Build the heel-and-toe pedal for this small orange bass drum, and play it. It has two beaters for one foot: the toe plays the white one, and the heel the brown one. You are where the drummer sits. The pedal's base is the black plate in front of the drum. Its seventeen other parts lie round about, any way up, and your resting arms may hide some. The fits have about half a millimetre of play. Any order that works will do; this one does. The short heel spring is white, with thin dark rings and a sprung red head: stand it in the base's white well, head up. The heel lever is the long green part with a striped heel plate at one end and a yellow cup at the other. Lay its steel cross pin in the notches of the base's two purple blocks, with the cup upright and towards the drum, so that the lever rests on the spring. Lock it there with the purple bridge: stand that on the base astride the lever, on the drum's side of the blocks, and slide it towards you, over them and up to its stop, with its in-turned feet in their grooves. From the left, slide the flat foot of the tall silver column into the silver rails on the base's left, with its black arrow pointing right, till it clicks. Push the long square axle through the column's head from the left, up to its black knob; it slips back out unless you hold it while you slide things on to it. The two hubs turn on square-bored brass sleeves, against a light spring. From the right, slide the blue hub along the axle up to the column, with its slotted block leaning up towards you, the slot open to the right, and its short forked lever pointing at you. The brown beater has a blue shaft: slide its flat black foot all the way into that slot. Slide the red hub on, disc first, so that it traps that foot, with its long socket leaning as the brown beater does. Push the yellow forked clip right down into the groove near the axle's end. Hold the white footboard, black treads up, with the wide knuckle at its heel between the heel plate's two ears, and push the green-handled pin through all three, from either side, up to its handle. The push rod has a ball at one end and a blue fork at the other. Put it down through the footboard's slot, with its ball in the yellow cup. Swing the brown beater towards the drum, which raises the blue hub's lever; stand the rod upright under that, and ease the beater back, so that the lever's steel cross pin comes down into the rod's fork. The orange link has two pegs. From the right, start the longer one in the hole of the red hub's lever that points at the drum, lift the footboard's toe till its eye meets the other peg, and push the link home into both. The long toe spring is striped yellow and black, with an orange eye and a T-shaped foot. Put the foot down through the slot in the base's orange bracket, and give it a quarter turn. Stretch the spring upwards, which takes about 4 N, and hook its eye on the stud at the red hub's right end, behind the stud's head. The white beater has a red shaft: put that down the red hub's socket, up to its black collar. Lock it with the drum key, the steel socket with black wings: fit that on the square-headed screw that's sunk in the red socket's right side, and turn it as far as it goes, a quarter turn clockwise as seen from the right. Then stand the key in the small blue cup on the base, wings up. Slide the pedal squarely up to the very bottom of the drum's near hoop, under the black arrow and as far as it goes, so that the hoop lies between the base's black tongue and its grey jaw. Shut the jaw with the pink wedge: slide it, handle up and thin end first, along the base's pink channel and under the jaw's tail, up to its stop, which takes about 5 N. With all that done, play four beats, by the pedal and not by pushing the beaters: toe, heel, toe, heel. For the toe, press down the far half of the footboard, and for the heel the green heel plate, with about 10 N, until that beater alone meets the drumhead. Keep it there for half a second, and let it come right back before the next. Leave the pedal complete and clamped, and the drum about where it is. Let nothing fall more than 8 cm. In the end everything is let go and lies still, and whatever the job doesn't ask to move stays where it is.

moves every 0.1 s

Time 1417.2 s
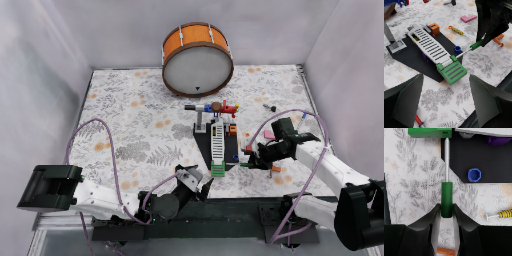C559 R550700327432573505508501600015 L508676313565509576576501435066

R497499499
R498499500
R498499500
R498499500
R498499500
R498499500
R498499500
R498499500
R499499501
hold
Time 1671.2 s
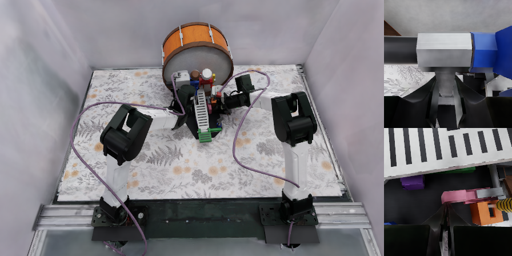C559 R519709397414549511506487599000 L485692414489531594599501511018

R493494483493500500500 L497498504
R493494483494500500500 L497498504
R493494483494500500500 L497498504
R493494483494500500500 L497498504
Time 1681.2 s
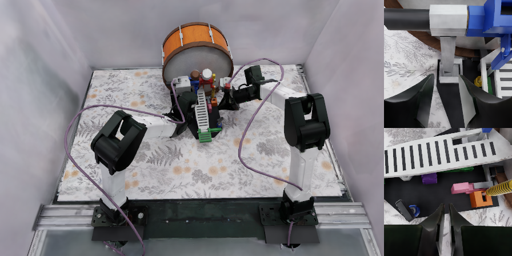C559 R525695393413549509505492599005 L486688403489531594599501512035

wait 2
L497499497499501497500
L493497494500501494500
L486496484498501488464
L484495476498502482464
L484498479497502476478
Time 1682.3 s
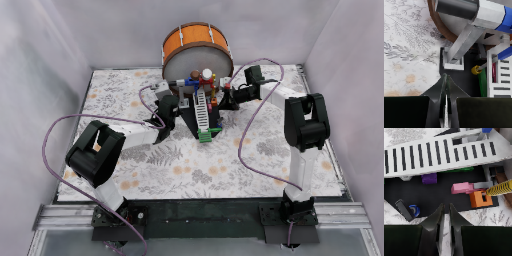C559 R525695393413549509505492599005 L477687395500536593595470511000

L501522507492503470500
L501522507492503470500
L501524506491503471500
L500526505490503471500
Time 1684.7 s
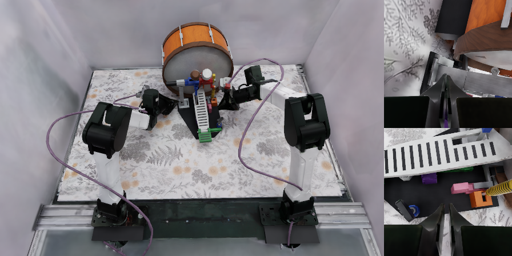C559 R525695393413549509505491599005 L478703411534545583545415528000

L498505506499500497500
L498504505
L499502503
hold
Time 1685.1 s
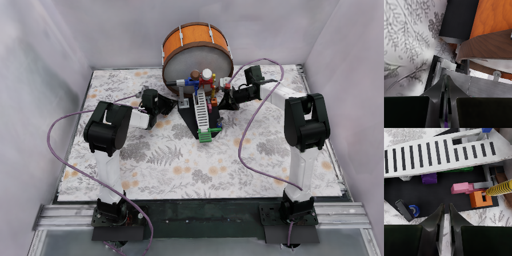C559 R525695393413549509505491599005 L477705412534546582543415529000

L501498501
hold
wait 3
L503501500500501500500
L506500500
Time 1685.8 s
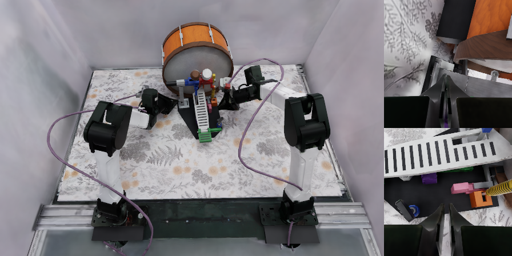C559 R525695393413549509505491599005 L478704413535545582543414529000

L508500499
L510500498
L512500497500502500500
L513500497500503499500
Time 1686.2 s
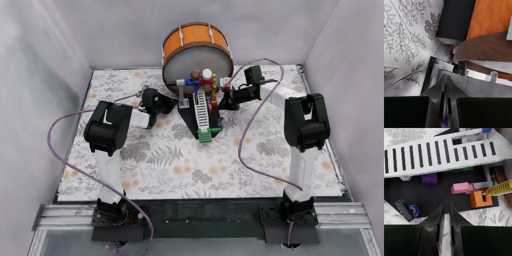C559 R525695393413549509505491599005 L478704413535545582543414529000

L514499497500503499500
L515498496500504499500
L516498495500505499500
L517497495500505498500
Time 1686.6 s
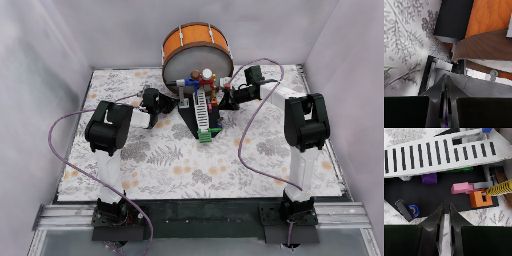C559 R525695393413549509505491599005 L479704413536545582542414528000

L519496495500506498500
L521496494500507498500
L522496494500507498500
L500500500500500500500
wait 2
L504500498
L508499497500503499500
L512497496501504499500
L511497496501504499500
L513496496501505498500
L515495496501505498500
L516494495501506497500
L519493494501507497500
L521492494502508496500
L523492493502509496500
L523492493502508496500
L523492493502508496500
L523492493502508496500
L523492493502508496500
L523492493502508496500
L522492494502508496500
L522492494502508496500
L522492494502508496500
L525491492502510496500
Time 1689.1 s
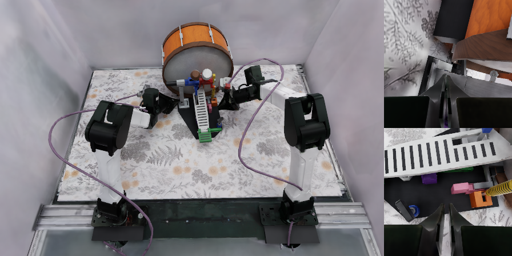C559 R525695393413549509505491599005 L479704413536545582542414528000

L528489491502511495500
L530488490502511495500
L532488489502512494500
L535486488502513494500
L537485487503514494500
L537485487503514494500
L536486487503514494500
L535487488502514494500
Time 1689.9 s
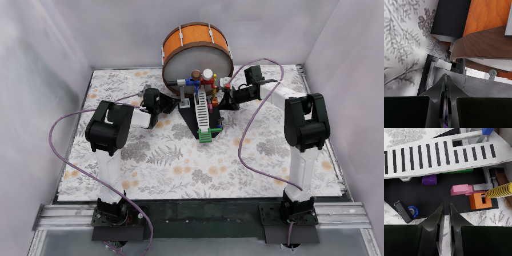C559 R525695393413549509505491599005 L480704413537544582542413527000

L534487488502513494500
L533487488502513494500
L532487488502512495500
L532488488502512495500
L531488488502512495500
L531488488502512495500
R502501501502499501500 L525491490501509496500
R503503502504498502500 L518494493501507497500
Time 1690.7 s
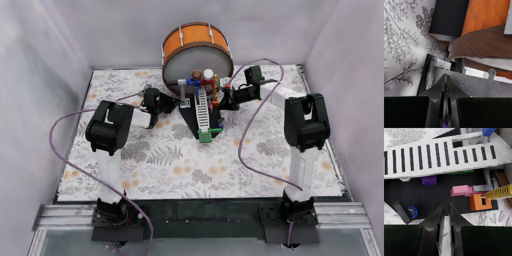C559 R525696393413549509505491599005 L481703413538543582542413527000

R507505505509496504496 L512497495501504499500
R510505507514493506500 L505500498500501500500
R511508514519491508500 L501499497
R509510520522490509500 L496499497
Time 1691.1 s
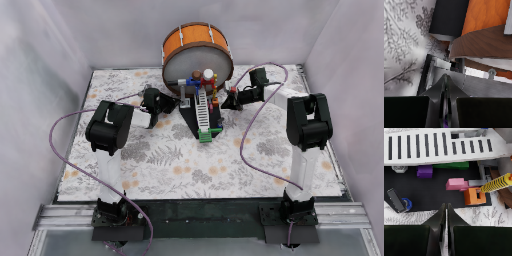C559 R529696395411544511502480598000 L481703413538543582542413527000

R504517526521490508500 L492498494
R499525526518490507500 L489498493
R496525525515492506500 L489497490
R496514522513493505500 L489498490
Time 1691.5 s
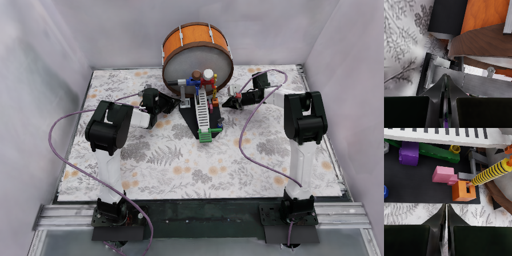C559 R531703401408537511497467594000 L481703412541543580541412526000

R496506520512495505500 L487498491
R496503519511495504500 L486496493
R498507518509496504500 L484495494501497502500
R499511515507497503500 L484495495501497502500
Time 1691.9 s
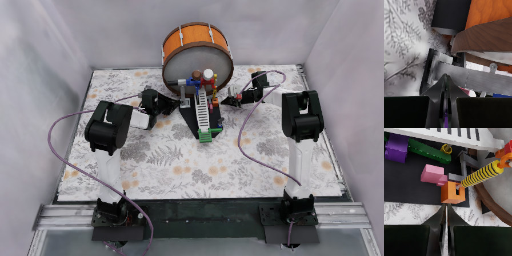C559 R530704406406534511495458590000 L481704411543543579540412526000

R499512513506497503500 L483494496501497503500
R498511511505497502500 L484493497501497503500
R498509512505497502500 L484493497501497503500
R498510512505497502500 L485493497501497503500
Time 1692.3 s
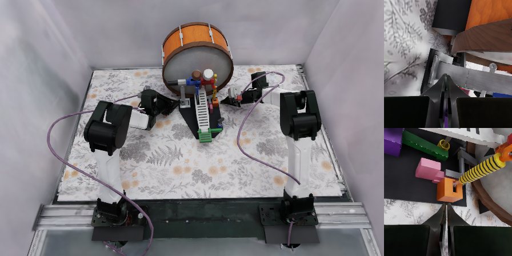C559 R530705408406532511494454589000 L480704411543543580540412526000

R499509509504498502500 L486494496501497503500
R499509506503498502500 L486495496501497503500
R499507504 L486495496500497503500
R499507503 L488495498501497503500
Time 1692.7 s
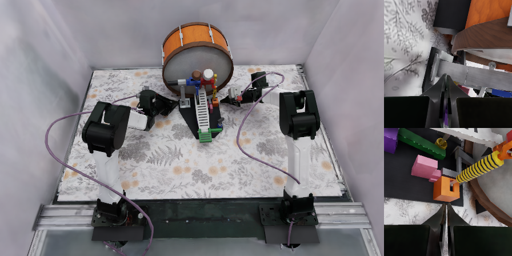C559 R530706409406531511494451587000 L478702410542542580540412525000

R499508503 L491497500500498502500
R499508503 L495504499
R500508503 L497508498
R500504502 L498508498
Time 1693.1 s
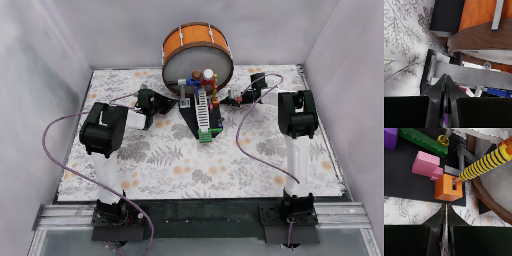C559 R530708409405530510494452587000 L477701410541542581541412524000

L499506499
R499497501 L499504500
R499497501 L499503500
R500498501
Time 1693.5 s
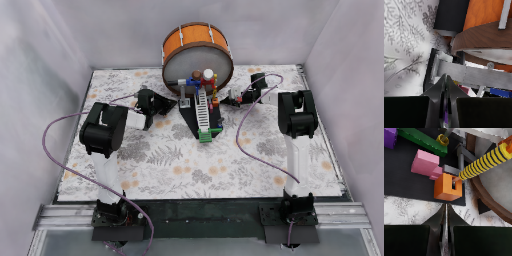C559 R530708410405530510493451587000 L477702410541543580542413526000

hold
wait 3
R497500499
R494500499
R493500499
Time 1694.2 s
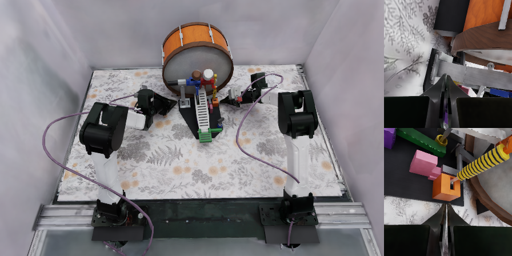C559 R530708410405530510494450586000 L477702410541543580542413526000

R493500499
R491500497
R489500496498499501500
R489501495
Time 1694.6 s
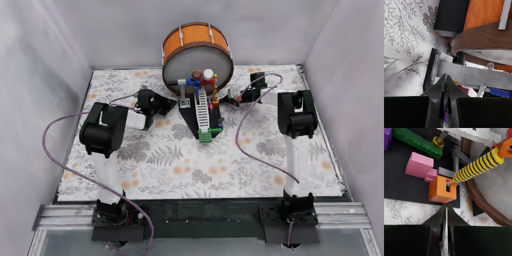C559 R529707411405529511494448585000 L477702410541543580542413526000

R489500494
R488500493498498501500
R490500493
R489499493
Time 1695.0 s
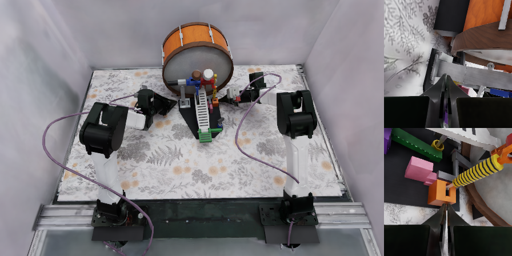C559 R528706411405529510494448585000 L477702410541543580542413526000

R486498492499497501500
R486498492499497501500
R486498493499497501500
R486498493499497501500
R486498493499497501500
R486498493499497501500
R486498493499497501500
R487498493499497501500
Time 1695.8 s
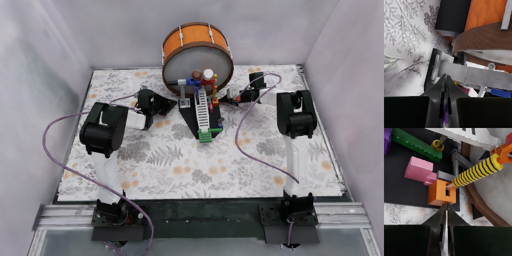C559 R528706411405529510494449586000 L477702410541544580542413526000

R487498493
R488499493
R487497494501497501500
R487496495502497501500
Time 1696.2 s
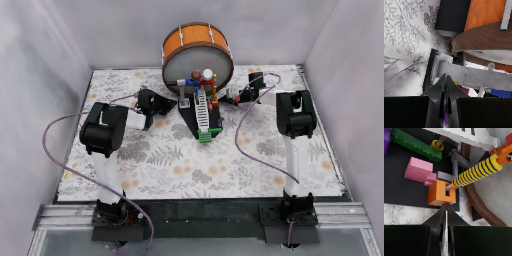C559 R527706411405529510493448585000 L477702410541544580542413526000

R487495496503497502500
R488494497503497502500
R490495497503497502500
R492496496502497501500
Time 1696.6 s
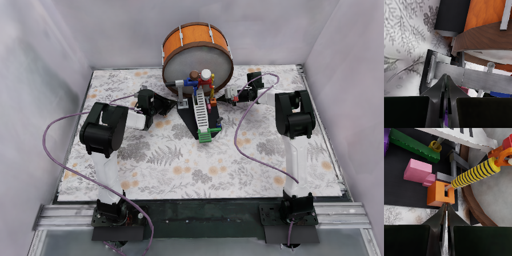C559 R525706412404528510493446584000 L477702410541543580542413526000

R493496496
R494497496
R494497496
R494496496
R494497496
R494497496
R497499497501498501500 L503502501
R500501498500499500500 L505505501499499501500
R503503500 L507507503499497501500
R506505501499500500500 L509506504499495502500
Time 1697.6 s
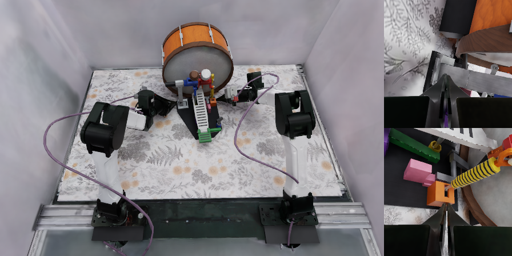C559 R525705412404528510493446584000 L476705410538545581542414528000

R506505501 L512501504500496501500
R506505501 L516496504
R506505501 L518492504502501499500
R506505501 L518489504503502498500
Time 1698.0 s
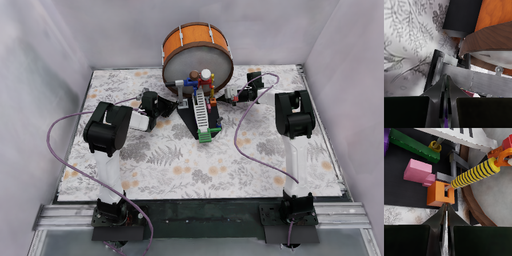C559 R525705412404528510493446584000 L478706410536546581542414530000

R506505501 L518488504503503498500
R506505501 L519486504504504498500
R505505500 L520486504504504498500
R505504500 L522485503504505497500
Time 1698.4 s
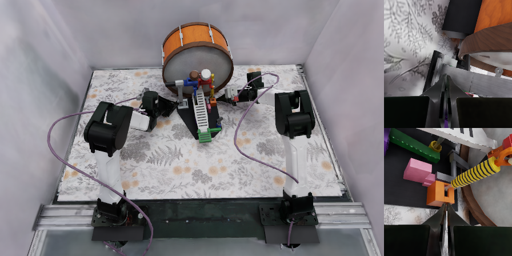C559 R525706412404528509492446584000 L478706410535546581542414530000

R505504500 L525484503504506497500
R505504500 L526483502505506496500
R505504500 L527482502505507496500
R505502501 L529482501505507496500
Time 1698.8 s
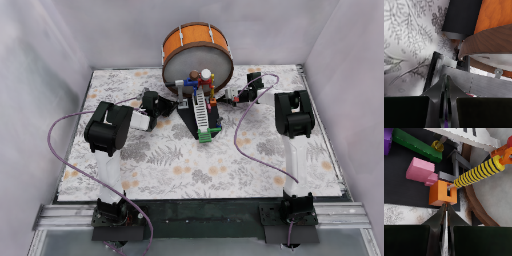C559 R525706411404527508492447584000 L478706411535546582542414530000

R504501502 L529482501505507496500
R504500502 L528482501505507496500
R504500503 L528482501505507496500
R503500502 L529482501505508496500
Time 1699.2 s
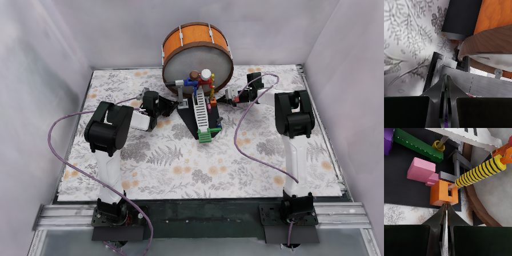C559 R526707411404527508492447585000 L478706411535546582542414530000

R502500502 L527482501505507496500
L526482500504507496500
L524483499504507496500
L522484498504507496500
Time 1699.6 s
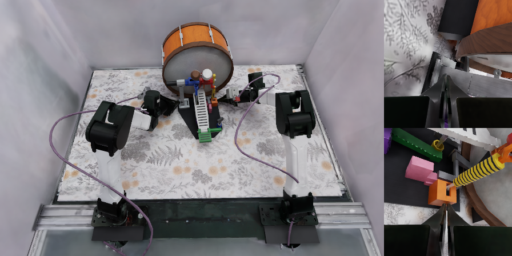C559 R527707411404527509493447585000 L480705412535545582542414530000

L522484498504507496500
L521484498504507496500
L522484498504507496500
R500500500 L509492499502504498500
R502501500499500500500 L496501501500501500500
R502501500 L495501501
R506500500 L493500500
R511500501 L491500498
R515492497499501497500 L486497493
R516484494500501495500 L483495487
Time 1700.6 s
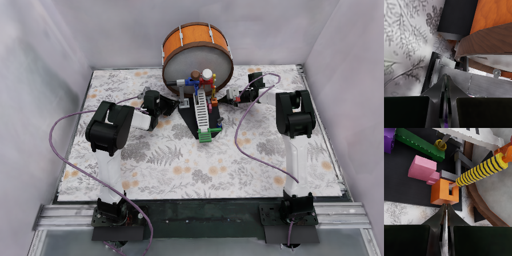C559 R527708410404529508492449585000 L480705411536545582541414529000

R511474486501502491500 L481491484501502501500
R504460480503503487500 L478486483502502503500
R499450477505503486500 L477480487504501504500
R491452475506503482514 L479469490509504506500
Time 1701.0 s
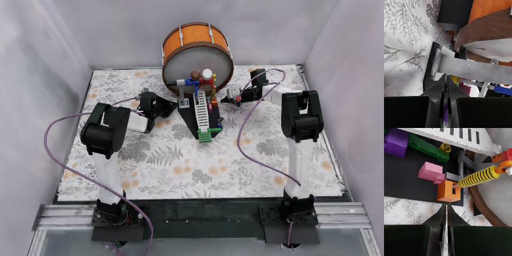C559 R529699406408538511488449585000 L478702407540543581542413526000

R485464473505503478507 L481464490512507509500
R483483475503506474506 L484459490516510512530
R483494479503508472500 L486455490518512514530
R487496484505511472500 L486456488520512515525
